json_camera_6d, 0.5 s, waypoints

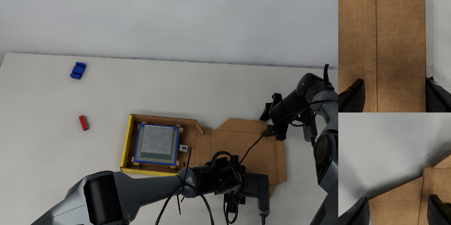R 298 41 878, -24 45 86, -10 87 -48, 49. L 195 205 795, 38 32 87, -11 95 -30, 50. Camera 821, 0 -46 -89
{"right": {"position": [0.298, 0.041, 0.878], "rotation": [0.967, 0.195, 0.165, -0.095, 0.874, -0.477], "gripper": 0.049}, "left": {"position": [0.195, 0.205, 0.795], "rotation": [0.919, -0.021, -0.393, -0.108, 0.947, -0.303], "gripper": 0.050}}

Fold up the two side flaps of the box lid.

{"right": {"position": [0.294, 0.050, 0.855], "rotation": [0.964, 0.199, 0.175, -0.091, 0.869, -0.486], "gripper": 0.049}, "left": {"position": [0.194, 0.178, 0.788], "rotation": [0.919, -0.037, -0.393, -0.096, 0.945, -0.314], "gripper": 0.045}}
